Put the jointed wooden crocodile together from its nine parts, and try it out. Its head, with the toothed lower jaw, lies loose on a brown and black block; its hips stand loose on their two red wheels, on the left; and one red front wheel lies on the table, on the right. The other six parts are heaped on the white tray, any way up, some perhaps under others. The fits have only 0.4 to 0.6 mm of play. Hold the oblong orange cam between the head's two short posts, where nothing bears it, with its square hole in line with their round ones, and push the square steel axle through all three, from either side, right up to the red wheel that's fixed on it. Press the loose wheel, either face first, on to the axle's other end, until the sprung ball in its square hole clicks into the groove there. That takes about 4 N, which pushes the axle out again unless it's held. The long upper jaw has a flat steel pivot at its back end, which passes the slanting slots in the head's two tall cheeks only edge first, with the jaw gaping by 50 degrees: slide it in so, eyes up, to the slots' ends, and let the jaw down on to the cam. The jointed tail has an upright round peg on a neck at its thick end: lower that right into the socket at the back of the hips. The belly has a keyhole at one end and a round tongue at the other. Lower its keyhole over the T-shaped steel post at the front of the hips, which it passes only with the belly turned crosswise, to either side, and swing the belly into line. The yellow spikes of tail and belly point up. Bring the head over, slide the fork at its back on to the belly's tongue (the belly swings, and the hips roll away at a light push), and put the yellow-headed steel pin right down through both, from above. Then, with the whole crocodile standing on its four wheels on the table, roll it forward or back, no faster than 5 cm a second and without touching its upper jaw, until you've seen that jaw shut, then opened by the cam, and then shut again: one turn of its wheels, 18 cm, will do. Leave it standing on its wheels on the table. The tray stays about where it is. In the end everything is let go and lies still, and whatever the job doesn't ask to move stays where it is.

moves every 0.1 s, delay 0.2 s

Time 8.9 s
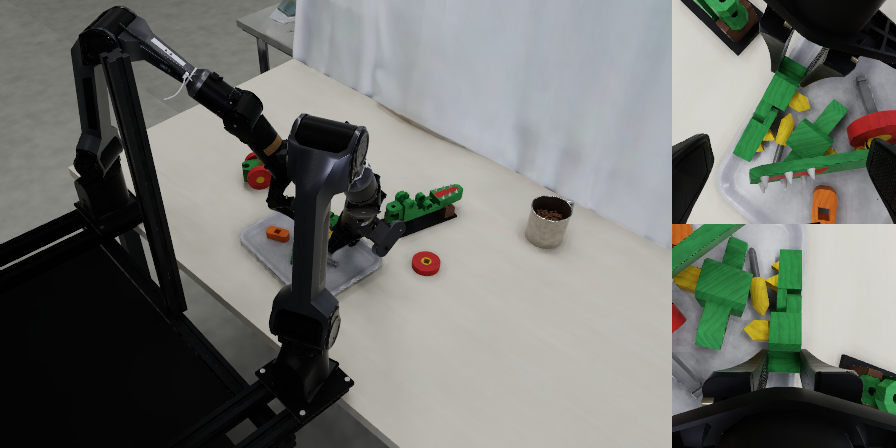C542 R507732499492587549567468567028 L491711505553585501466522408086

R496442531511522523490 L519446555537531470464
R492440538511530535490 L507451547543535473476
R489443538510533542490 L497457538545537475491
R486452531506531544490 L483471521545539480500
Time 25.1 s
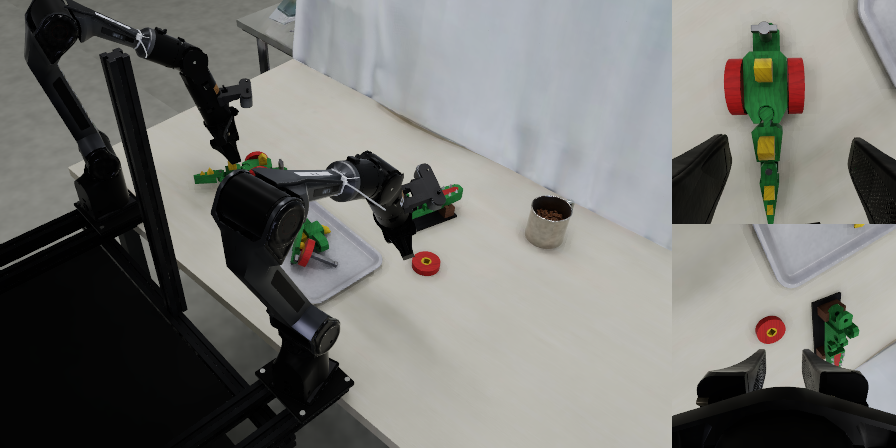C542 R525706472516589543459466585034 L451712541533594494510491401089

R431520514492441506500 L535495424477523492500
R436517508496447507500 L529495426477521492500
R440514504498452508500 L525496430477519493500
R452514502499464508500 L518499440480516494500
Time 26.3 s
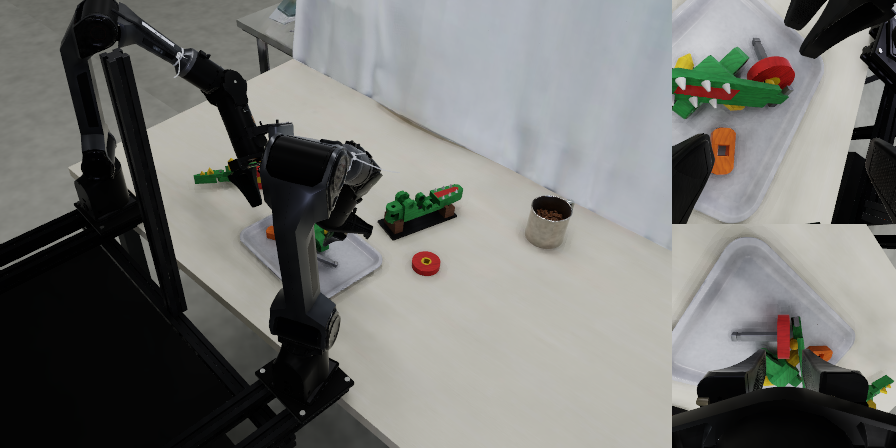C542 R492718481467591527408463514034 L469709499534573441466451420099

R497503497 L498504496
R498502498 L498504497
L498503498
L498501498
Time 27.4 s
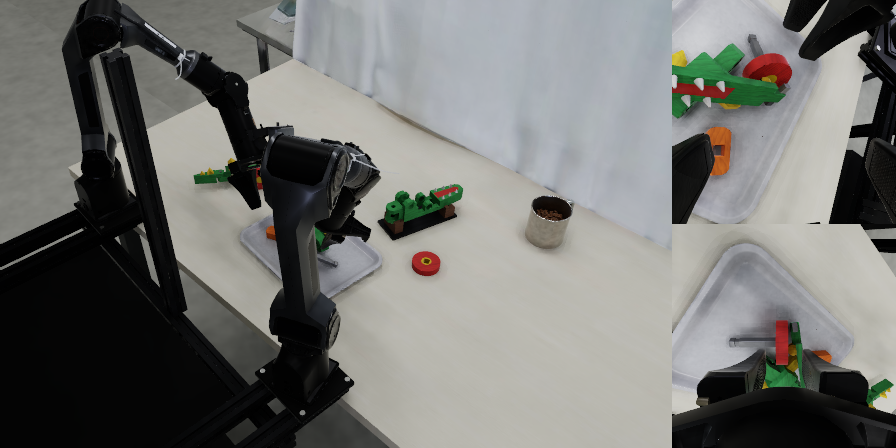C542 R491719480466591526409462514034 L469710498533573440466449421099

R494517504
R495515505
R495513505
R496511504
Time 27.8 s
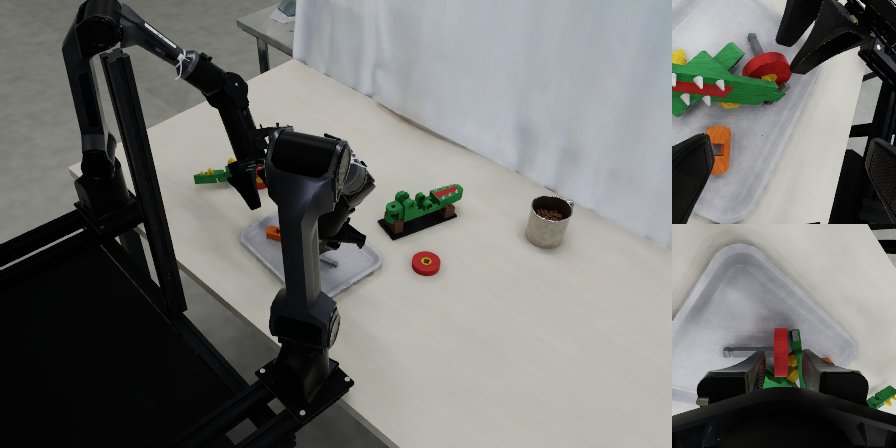C542 R489725481466591525409462514034 L469710498533573440466449421099

R497510504
R498506502
R499503501
R500501500500500500467
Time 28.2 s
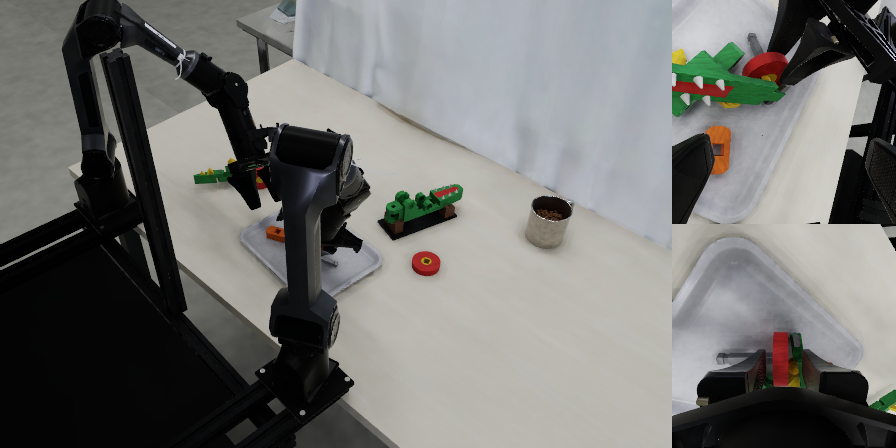C542 R488729482466591526409462514034 L469710498533573440466449421099

R500501500500500500467
R500500500500500500482
R500500500500500500487
R500500500500500500487
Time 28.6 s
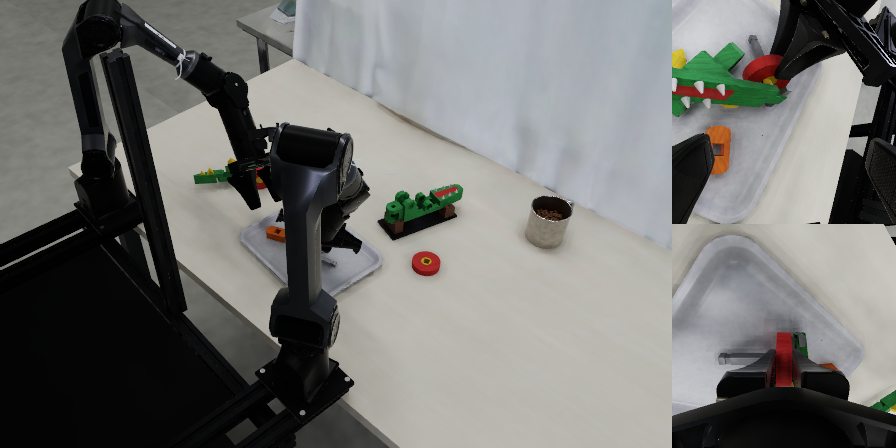C542 R488729482466591526409462514014 L469710498533573440466449421099

R500500500500500500487
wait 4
R504490496 L503497508498493504500
R509481493500501501490 L505494516496486507500
R511470497501501500490 L509487533492472514460
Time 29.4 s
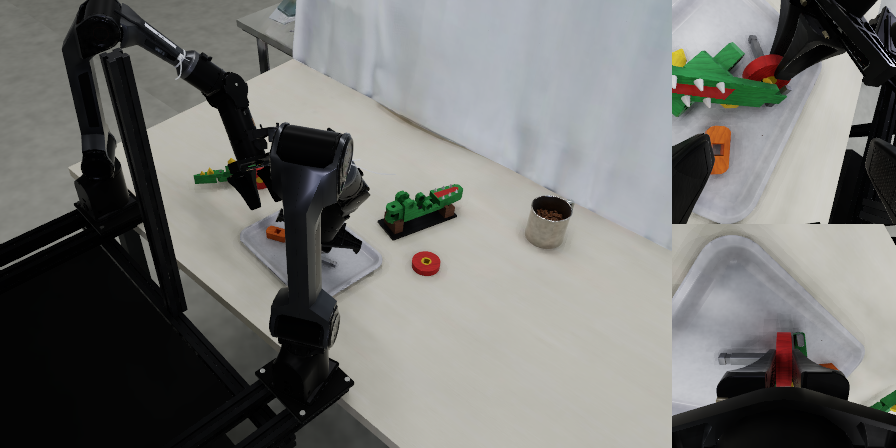C542 R488729482466591526409462514014 L469710498533573440467449421099

R510462501502500498490 L513480547489462519460
R516453522508497490490 L513473559487454521460
R523448540512496482490 L510470564486449522464
R529447557514494470490 L505470567484447522477
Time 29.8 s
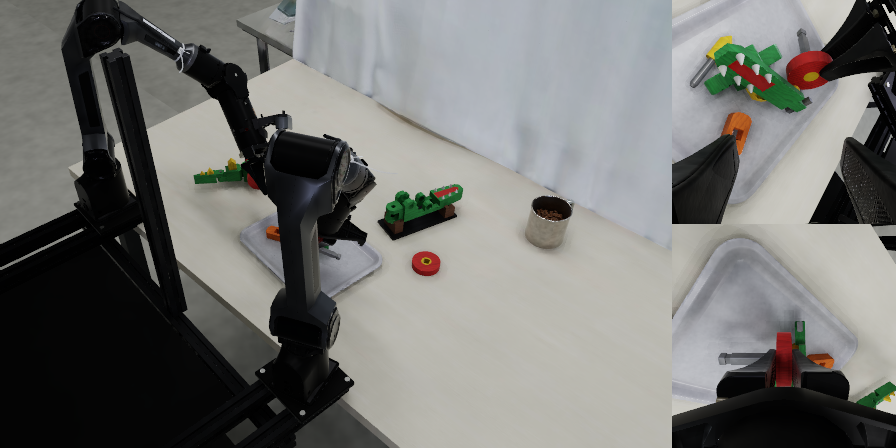C542 R491720483468591528408464514014 L472707510540573444509437423054

R531448564514493463490 L501470568483446521491
R524454572516494458490 L496470567483446519500
R516460579518494457490 L492469566483446518500
R496467581521492461490 L489472558485451514500
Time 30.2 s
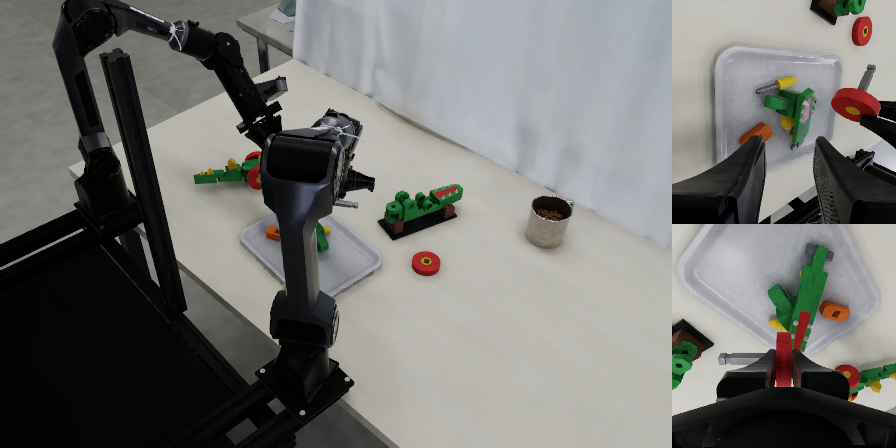C542 R499705502498592538400498500014 L472700532550575458564435459030

R480470581523489466490 L488474552487456511500
R463478572522486473490 L492482538491467507500
R452484563521485479490 L497489528494476505500
R452493546516485485490 L503497514498487502500
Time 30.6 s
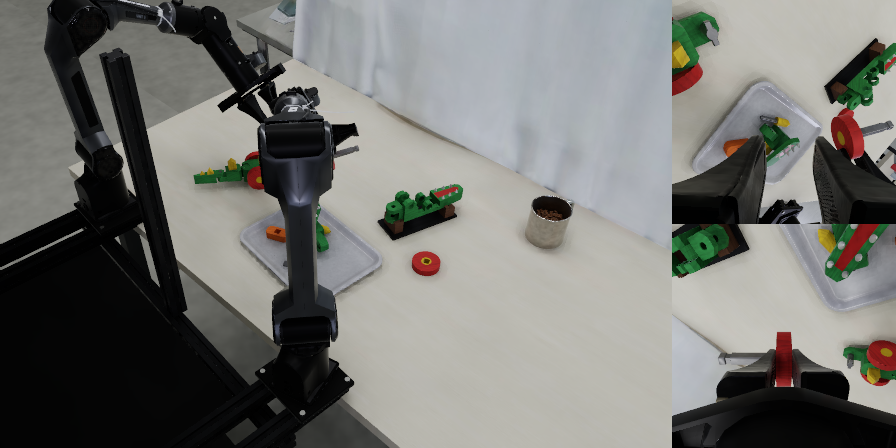C542 R492699528528576559410541490014 L468694549556578472583445511030

R456499534513487489490 L508502506501495500500
R469500522509490493490 L507501505503498499500
R480500515506494496490 L506500505503499499500
R491494510505497498490 L504499505503499498500
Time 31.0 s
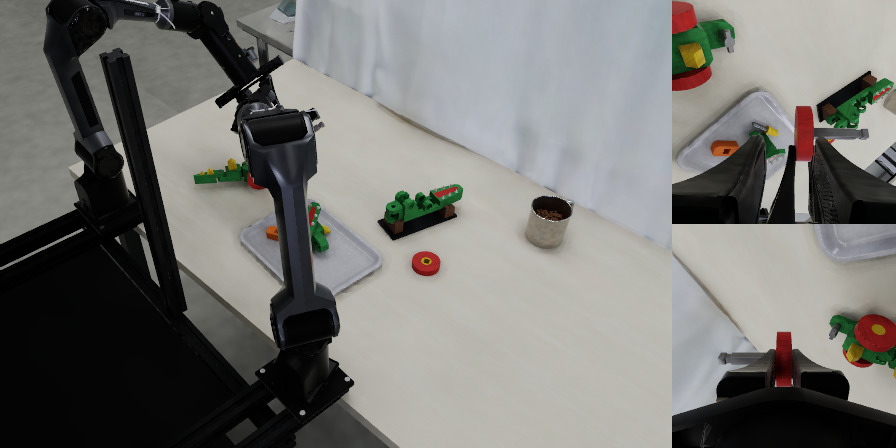C542 R479703537527567569417553481014 L469694550556579473583447517030

R497491507504499499490 L504498505502499498500
R499489506504500500490 L504498505502499499500
R500488505504500500490 L503499504
R500489505503500500490 L503498504
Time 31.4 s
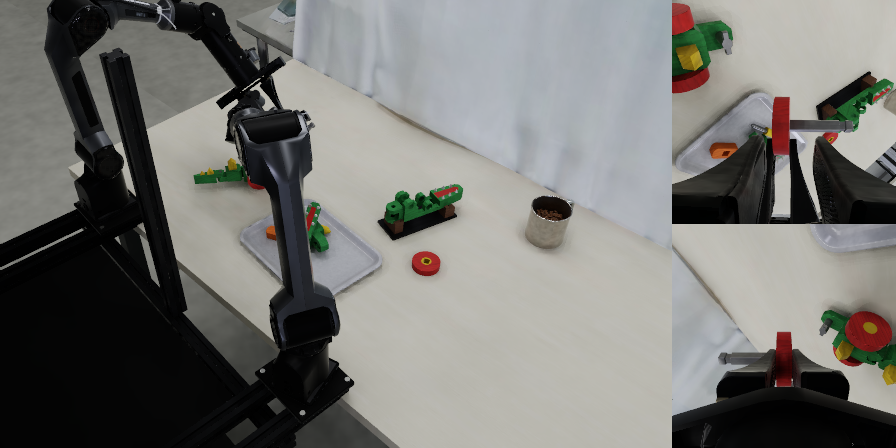C542 R477704538527565571419555480014 L469694551556579474583447517030

R500489505503500500490 L502498503
R500490505 L502498502
R500493503 L501498502
R501495501
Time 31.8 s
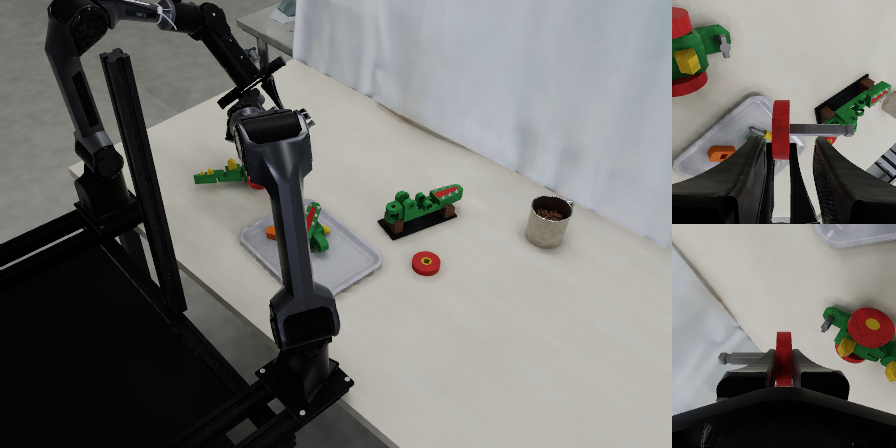C542 R477703540526564572419555481014 L470694551557579475582446517030

R501497500
R500498500
R500498500
R500498500
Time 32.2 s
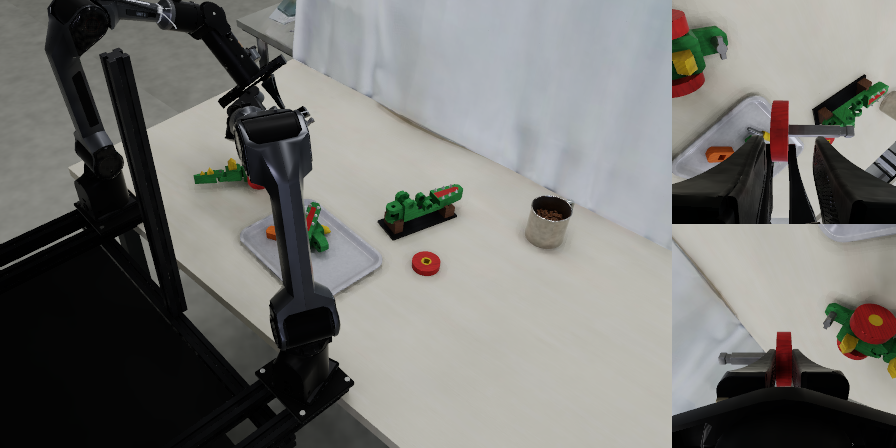C542 R477702540526564572419555481014 L470694552557579475582446517030

R500498500
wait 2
L500507497500499499500
L500513495499498499500
L503517494
L507517493
L509515493
L509514493
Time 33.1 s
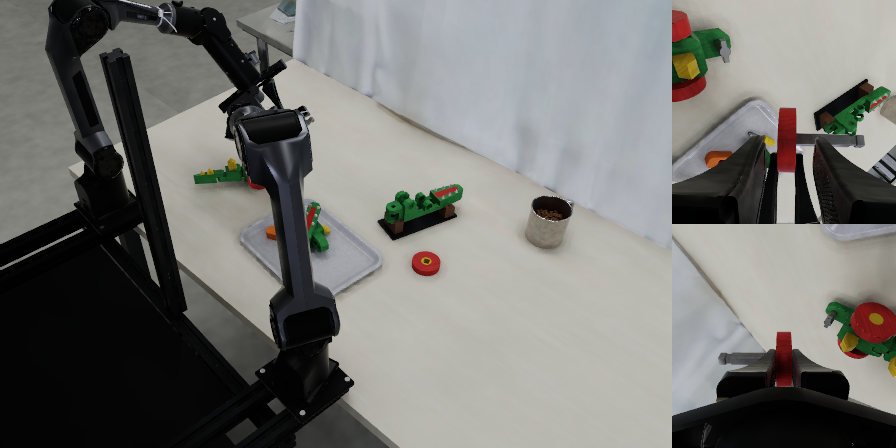C542 R477702540526564572419555481014 L471698551558578476582446519030

L507513494
L506512494
L503509495
L501506496
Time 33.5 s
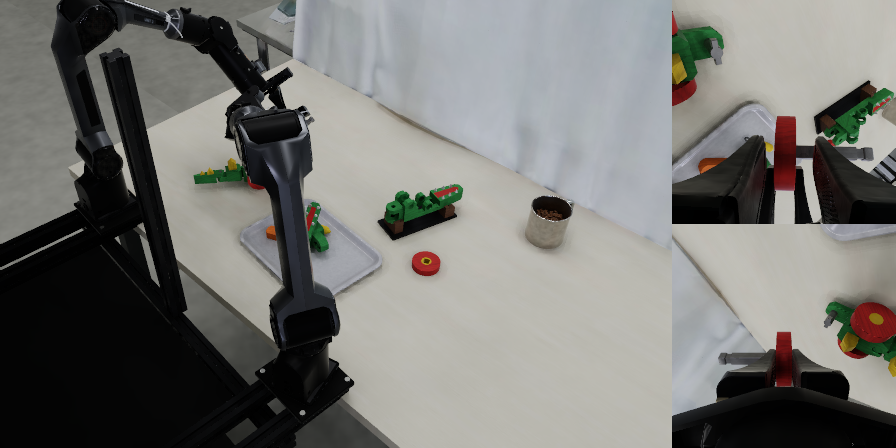C542 R477702540526564572419555481014 L474701550558578477582445519030

L500504496499500500470
L499503497499500500470
L499503497499500500484
L499503497499500500487
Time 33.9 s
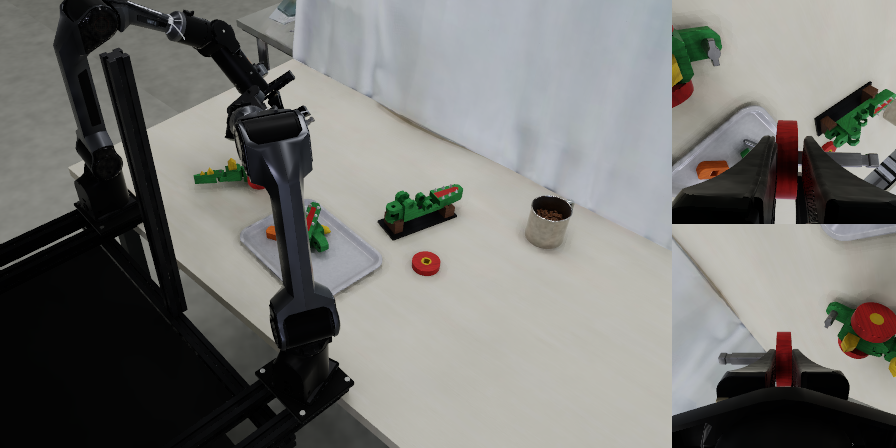C542 R477702540527564572419555481014 L474702550558578477582445519014

L499502497499500500487
L499502497499500500487
L499502498
L499501498
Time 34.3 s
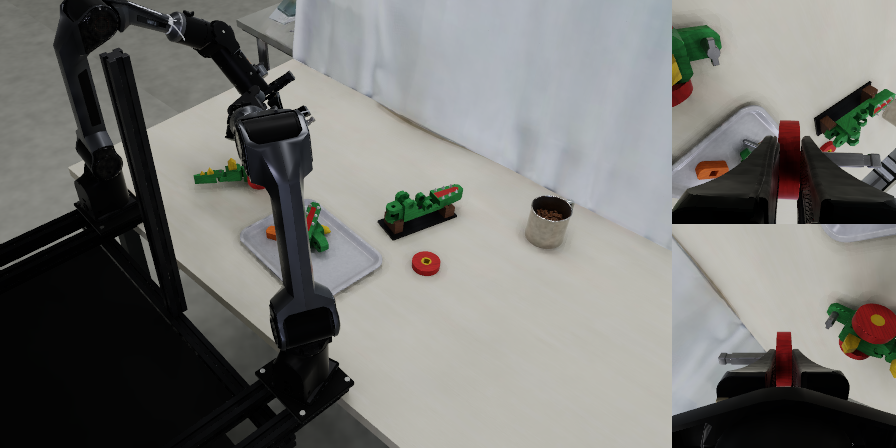C542 R477702540527564572419556481014 L474702549558578476581445519014

L499501498
L499501498
L499501498
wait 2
R500499501501500501530
R500499501501500501530
R500500500500500501524
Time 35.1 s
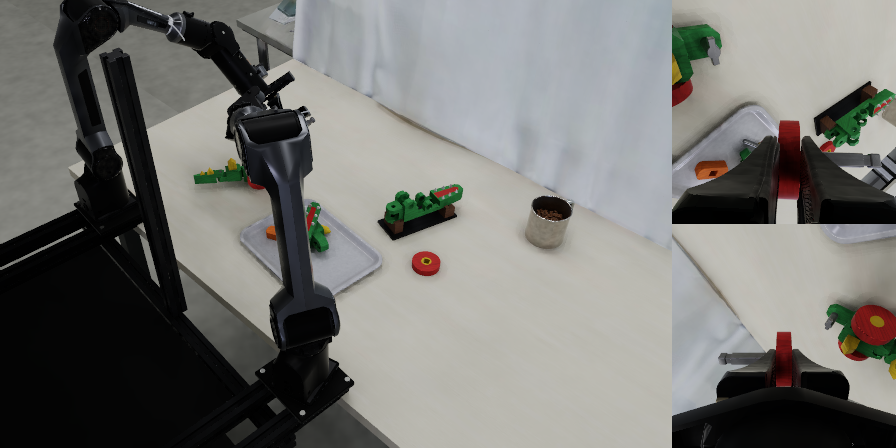C542 R477701540527563573418555482029 L474703549558578476582446520014

R501502499499500499505 L502497504
R501503498 L502496504
R501503498 L502496504
R501503499 L502497504
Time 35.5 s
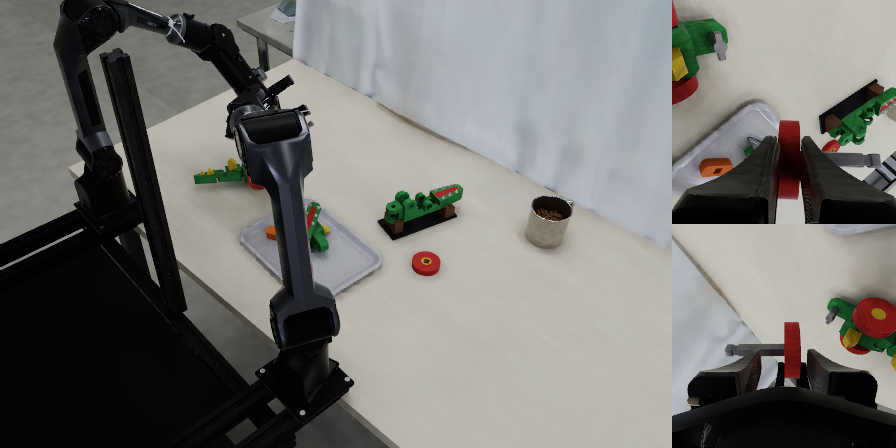C542 R477701540526563573418554483043 L473704548557578475582446519014

R503495490498501498500 L502497503
R504488481498502497500 L502497502
R501483473498502498500 L501498501
R498481470498503498500
R497487475498502499500
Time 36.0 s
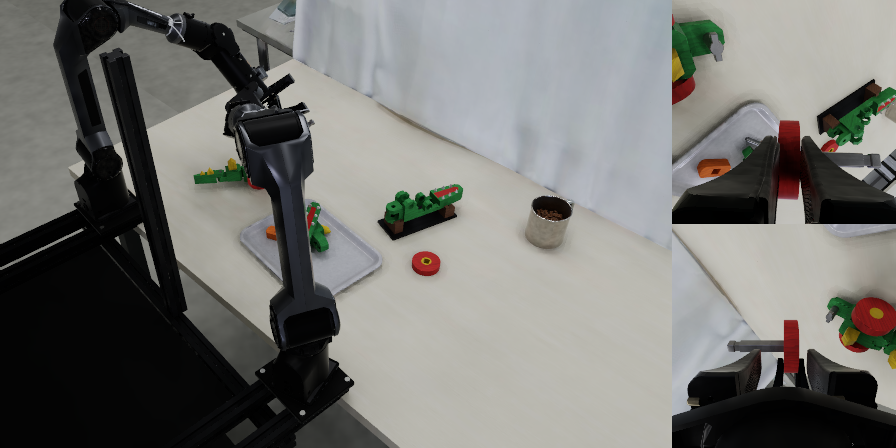C542 R476696536527563573419556482043 L474703548558578476582445519014

R498492480
R501498488
R503502492
R504503495
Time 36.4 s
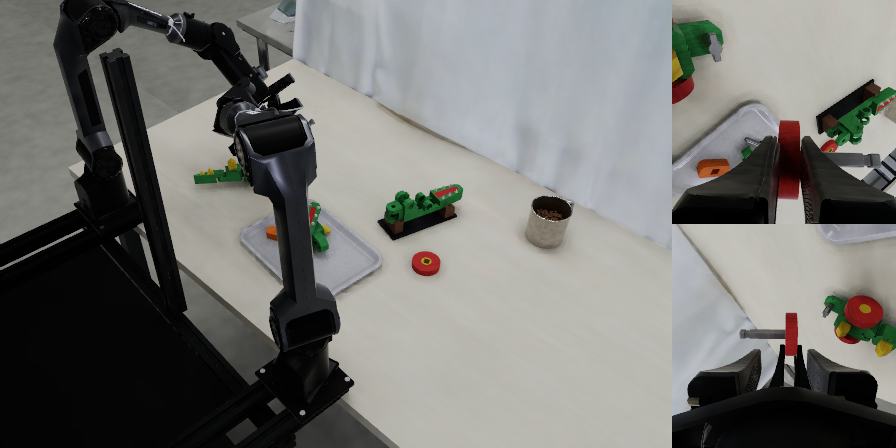C542 R474692531527563573419556482043 L474703548558578476582445519014

R504504496
R504503496
R503503496
R503503497
R502502498
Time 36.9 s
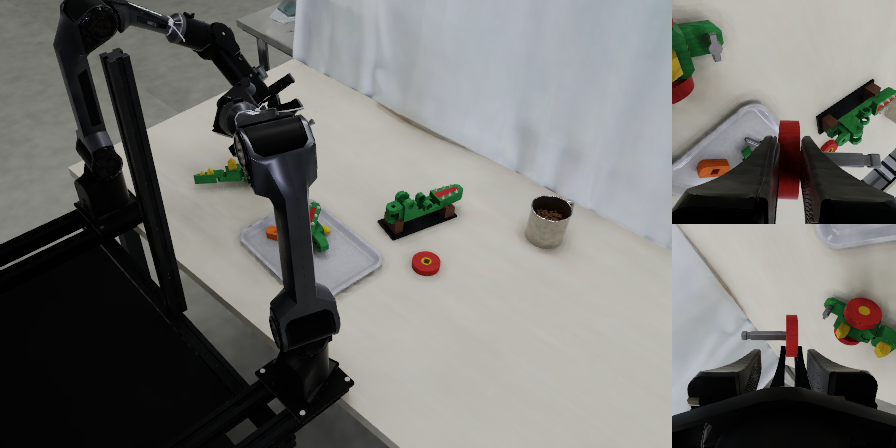C542 R475692530528563572419556482043 L474703548558578476582445519014

hold
hold
hold
hold
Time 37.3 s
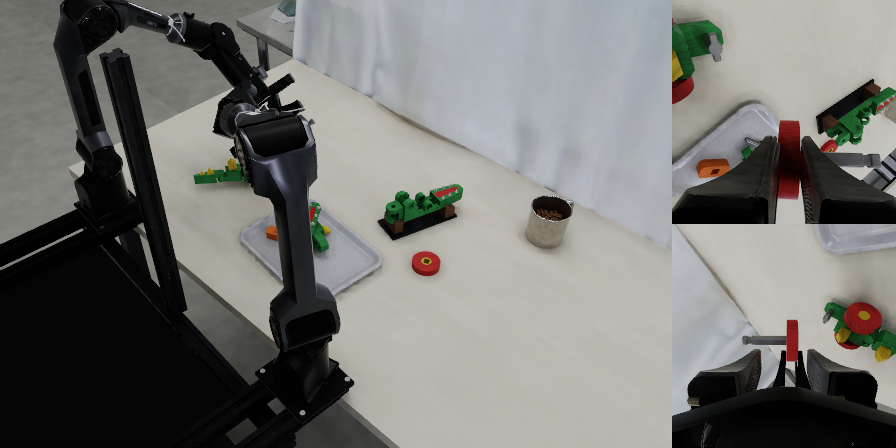C542 R476693529529564572419556482043 L474703549558578476582446519014

R511500496499503502500 L490502501503503502490
R522501492498505503500 L480505502505505504490
R540503482496510506500 L459510497511513507490
R555504475495513509500 L441515488516520510490
R563505464495517513500 L436518466522532507490
R565505458495518515500 L440519449525540502490
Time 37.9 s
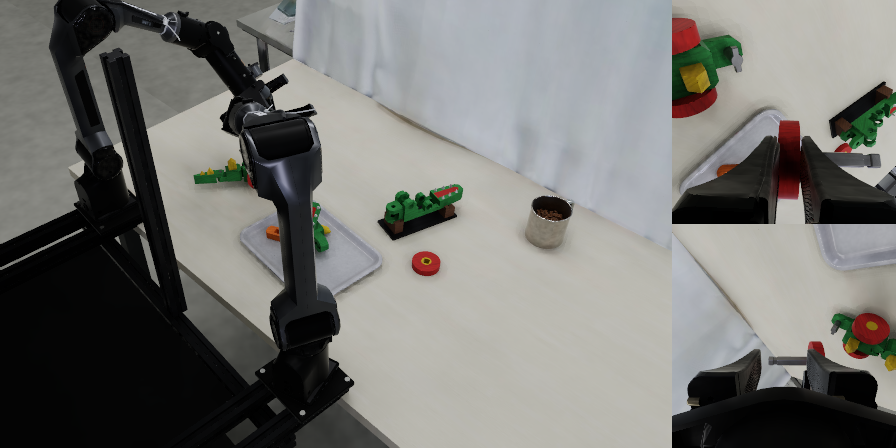C542 R490693522533569564414550491043 L462705548550584479586449501014

R561505452498519517500 L456516433525544492490
R558504448500519518500 L471513425524545484490
R553504444504521519500 L480509428522541478490
R549503441507522520500 L484505432519537475490
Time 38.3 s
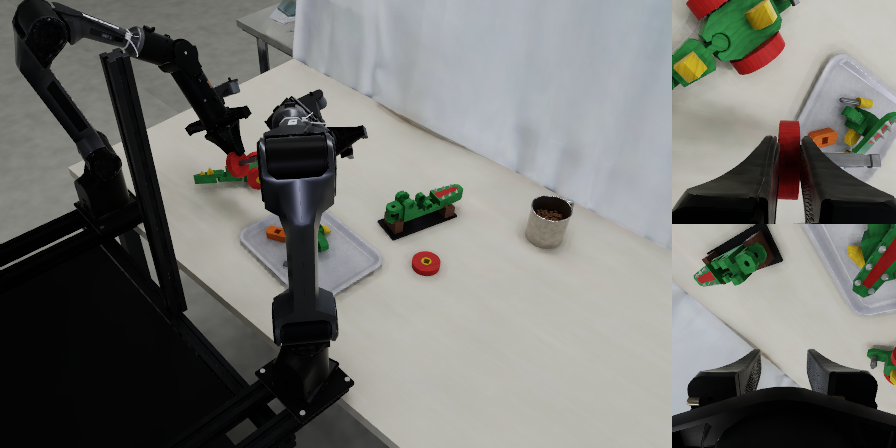C542 R509694507535577554407536508043 L448709529545587479574451454014

R543502438511524519500 L484502447515529476490
R539500435515526518500 L484500461512523478490
R523502455511516513500 L486499479509515484490
R509504476505504507500 L489499491508510488490
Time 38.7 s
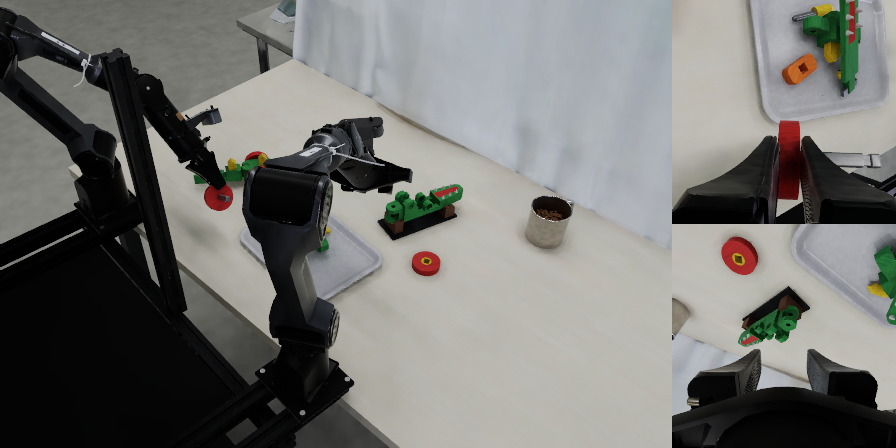C542 R525696481533580550410511541043 L442710508559576473533447422014

R483510513494479501500 L493500497505505494490
R466514537485461496500 L496502499503503497490
R451520548480449493500 L497502500
R443524548479444493500 L497503501
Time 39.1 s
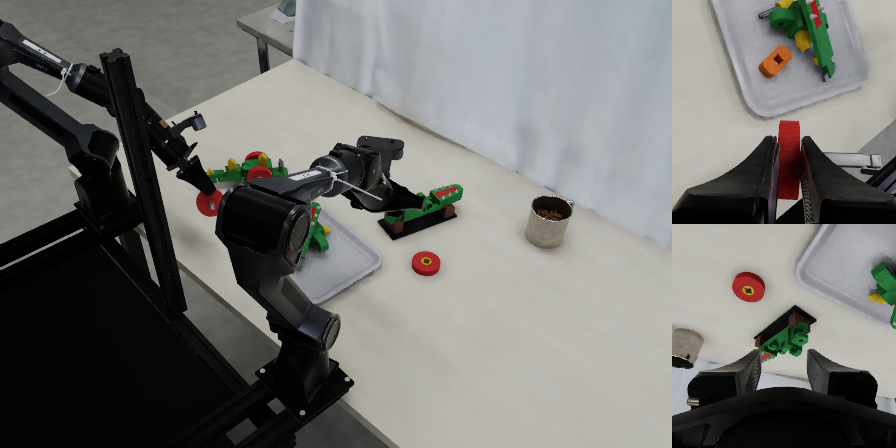C542 R520699484519585550402511519043 L440709506563573473523449417014

R437528542480443494500 L498503501
R433531537481442494500 L497503501
R430534529483443496500 L498502501
R429535523484444497500
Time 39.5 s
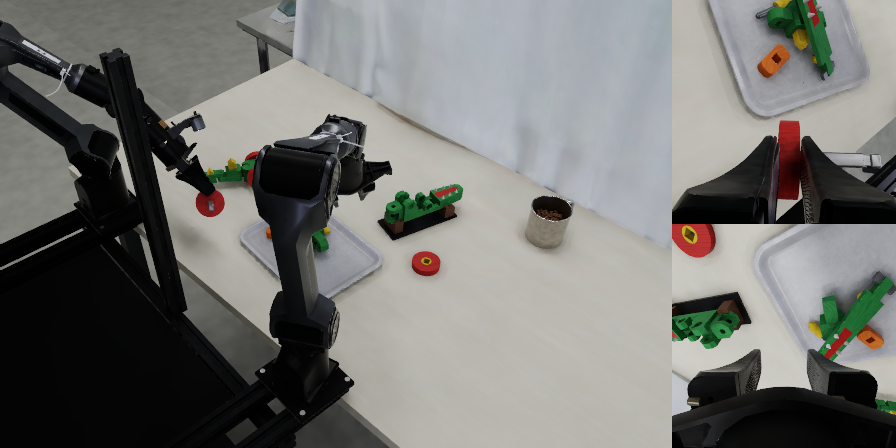C542 R502707496499593536409514461043 L440709506563573472523449417014

R436533515486451498500
R444531509489457499500
R459529504491470500500
R470528501493478501500
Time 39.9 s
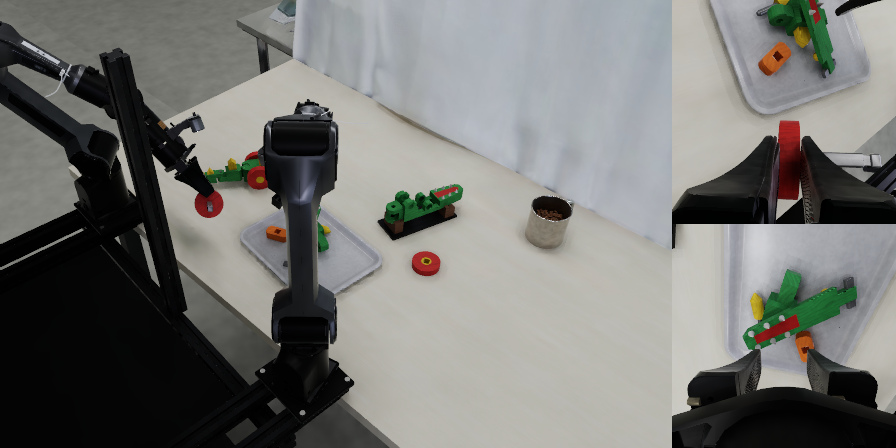C542 R479718503485598514450505413043 L439709506563573473523449417014

R483525501496489501500
R491522502498495501500
R496514503
R498510503
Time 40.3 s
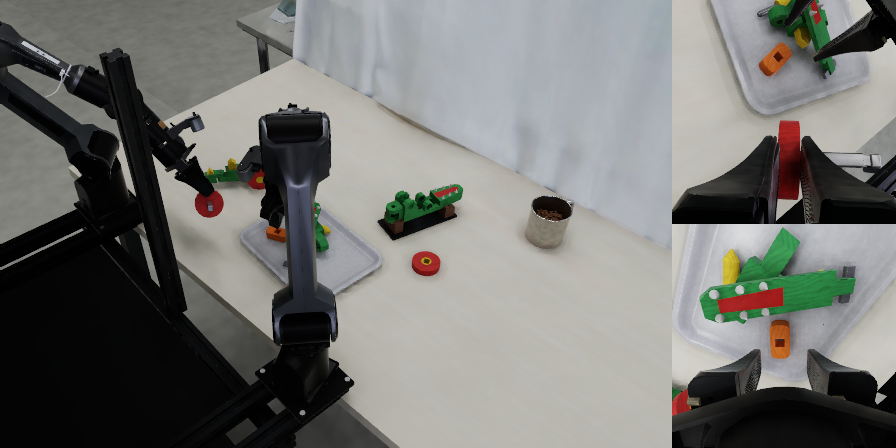C542 R473724502483598506463500407043 L439709506563573473523449417014

R499507503
R499506503
R499506502
R499506502
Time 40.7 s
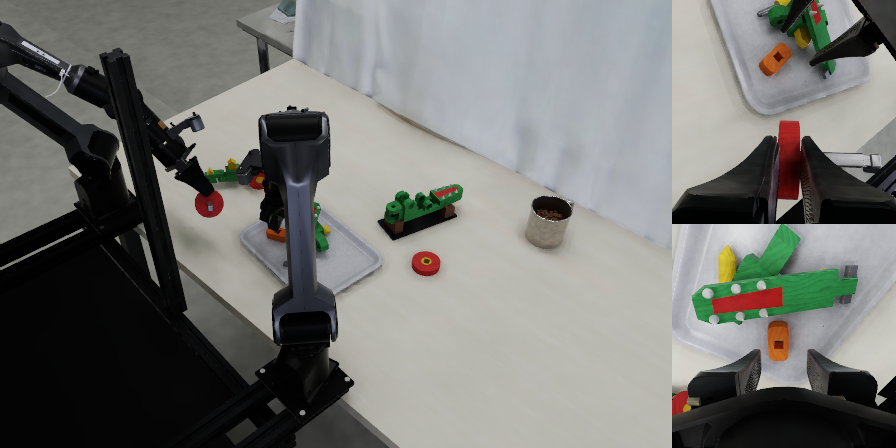C542 R473725502483598506463499407043 L439709506563573473523449417014

R500505502
R500503501
hold
hold
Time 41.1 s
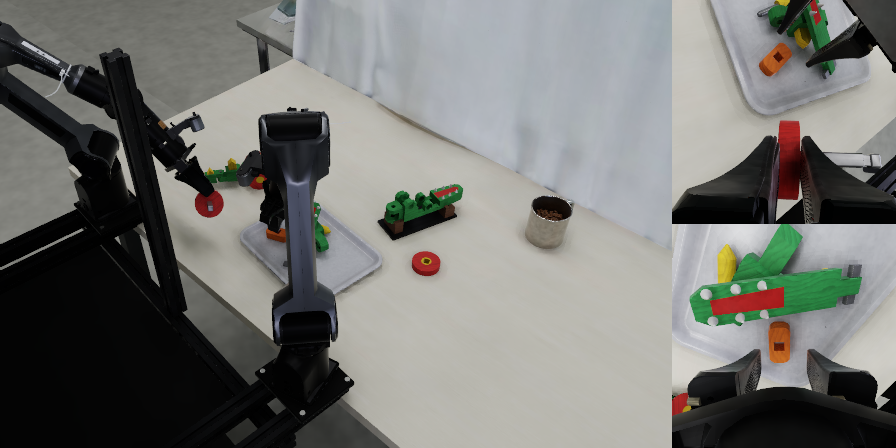C542 R473727503483598507463500407043 L439709506563573473523449417014

hold
R501507502
R503514504
R500518504
R498518503
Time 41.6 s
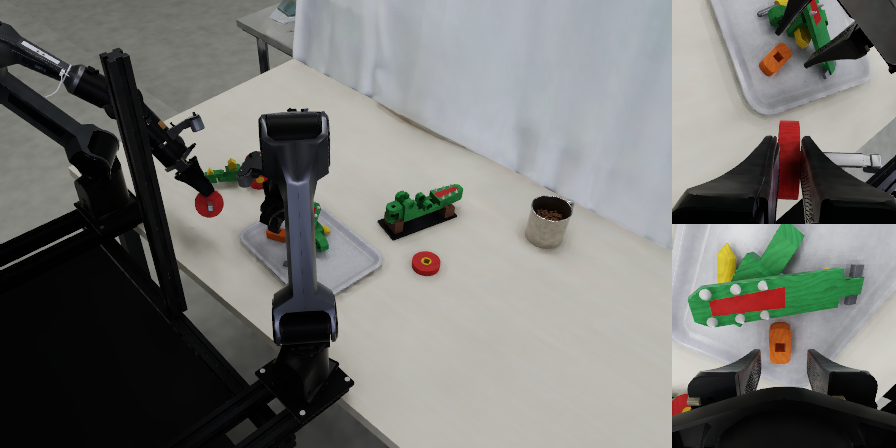C542 R473729503483598506463499407043 L439709506563573473523449417014

R497516502
R497514502
R498512502
R498511502
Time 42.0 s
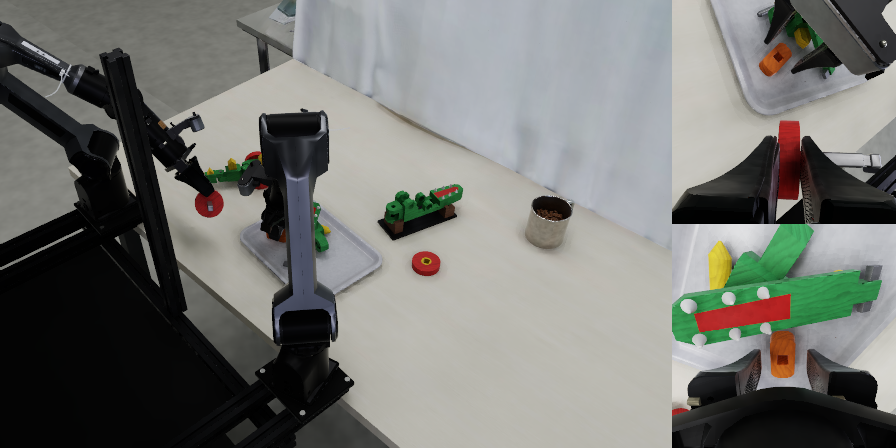C542 R473734504483598506462499407043 L439709506563573473523449417014

R498507501
R499503500
R499501500500500500460
R499500500500500500460
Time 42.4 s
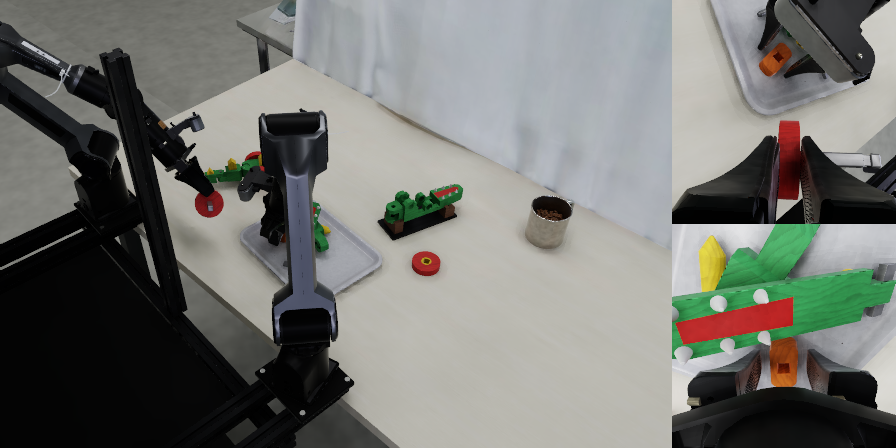C542 R472737504483598506462499407043 L439709506563573473523449417014

R499500500500500500472
R500500500500500500478
R500499500500500500478
R500500500500500500478
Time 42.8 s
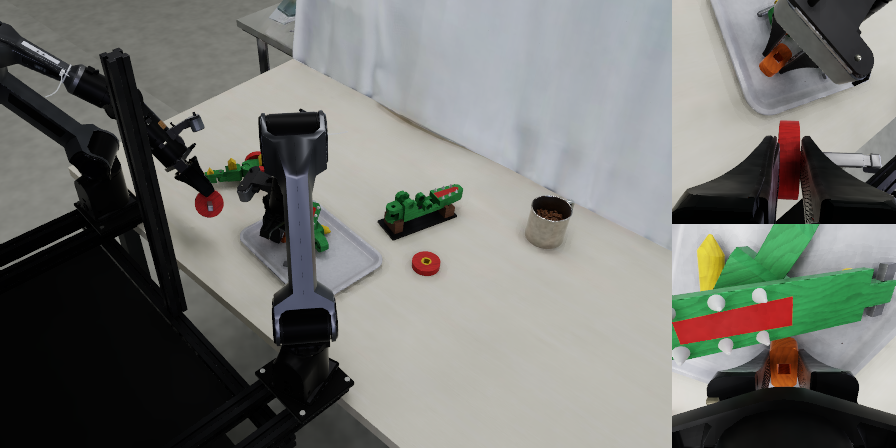C542 R472737504482598506462499407024 L439709506563573473523449417014

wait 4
R501488500
R502476500499501499490
R501470500499505498490
R501467500500509498490
R499477498500525498490
R497486496500539498490
R496492495501550499490
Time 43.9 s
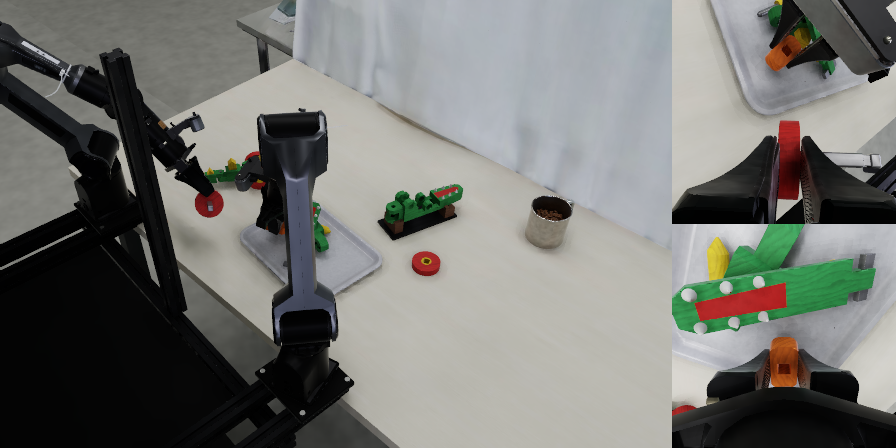C542 R471729504485599508448499415024 L439709506563573473523449417014

R495495495502554500490
R495494498505551501490
R494493499506547503490
R496496501506536503490
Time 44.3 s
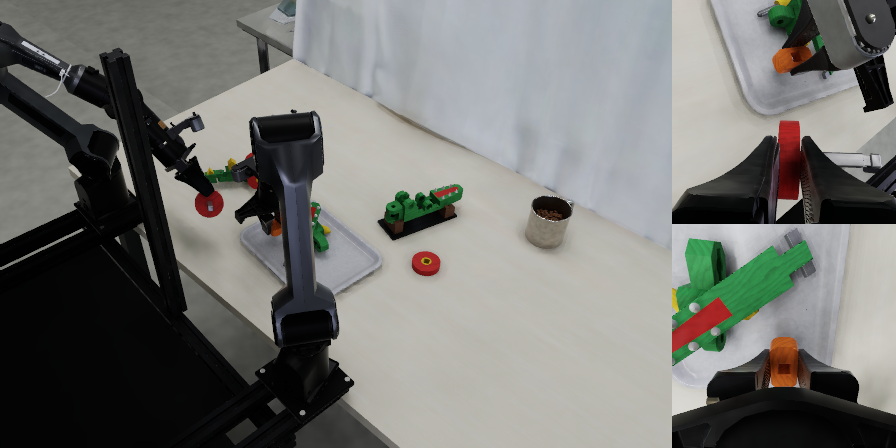C542 R470729500492599512413500451024 L439709506563573473523449417014

R497500502506527503490
R499508504504514501490
R500515505504507500490
R500517505503502500490
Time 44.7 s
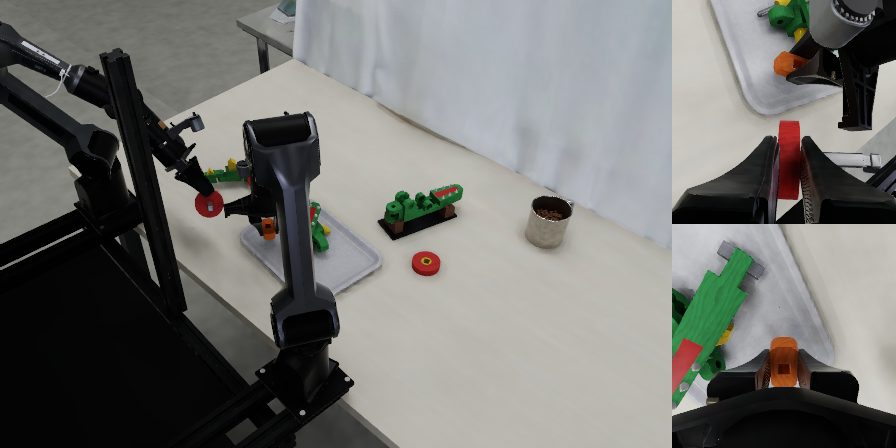C542 R468730499496598518401499484024 L439709506563573473523449417014

R501517503
R501513502
R501510502
R501506502
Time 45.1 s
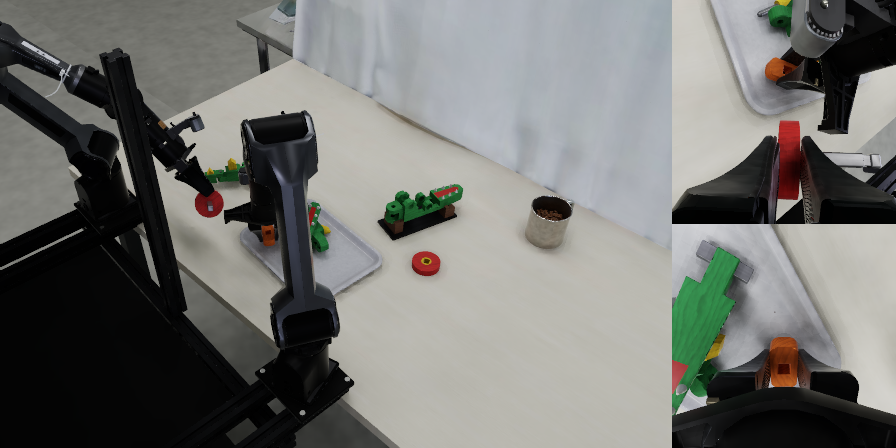C542 R468736500496598520401499485024 L439709506563573473523449417014

R502503502
R502500502
R502500502
R501500502
